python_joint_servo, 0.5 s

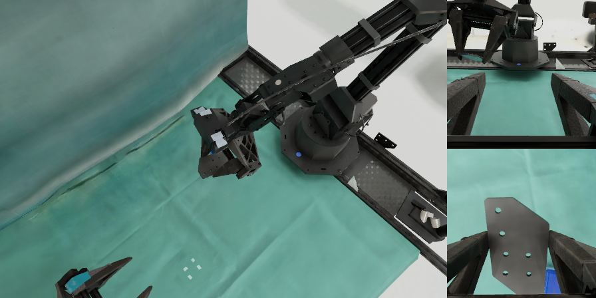R joints -21 -27 55 4 23 -13, 101 -175 153, 18 59 -79, 98 -19 8, 47. L joints 3 7 64 4 -81 -2, 12 71 207, 0 -98 17, -100 0 1, 56. Camera -112 -27 724, 34 -30 -89, -67 -74 -1
right.servo_j([-0.359, -0.465, 0.965, 0.062, 0.409, -0.232])
right.gripper.move(0.047)
left.servo_j([0.046, 0.122, 1.125, 0.063, -1.420, -0.033])
left.gripper.move(0.056)

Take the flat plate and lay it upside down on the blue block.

right.servo_j([-0.636, -0.161, 0.835, 0.102, 0.715, -0.332])
right.gripper.move(0.034)
